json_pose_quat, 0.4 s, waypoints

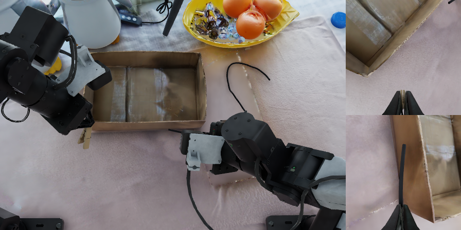R 196 -74 63, 49 50 -71, 85 -9 53, 3. L 205 155 136, -2 -39 -92, -66 -69 31, 6. Camera -2 25 709, 36 -6 -93, -1 -100 5
{"right": {"position": [0.196, -0.074, 0.063], "rotation": [0.011, 0.632, 0.676, 0.379], "gripper": 0.003}, "left": {"position": [0.205, 0.155, 0.136], "rotation": [0.190, 0.917, -0.345, 0.061], "gripper": 0.006}}

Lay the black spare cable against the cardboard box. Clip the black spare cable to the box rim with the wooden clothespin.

{"right": {"rotation": [0.010, 0.633, 0.676, 0.378], "gripper": 0.000}, "left": {"position": [0.212, 0.108, 0.154], "rotation": [0.254, 0.831, -0.462, 0.176], "gripper": 0.000}}
